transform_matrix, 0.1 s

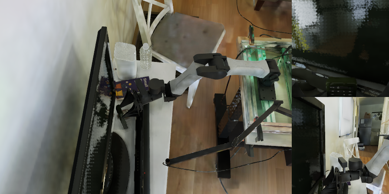R 661 180 129, 89 46 -4, 45 -88 -11, 51. Camera 507 704 1321, 4 -46 -89, -100 -7 -1
matrix: 0.086 0.455 0.886 0.661 -0.081 -0.884 0.461 0.180 0.993 -0.112 -0.039 0.129; gripper: 0.051

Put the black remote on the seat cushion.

matrix: 0.091 0.431 0.898 0.664 -0.073 -0.896 0.438 0.166 0.993 -0.105 -0.050 0.124; gripper: 0.010
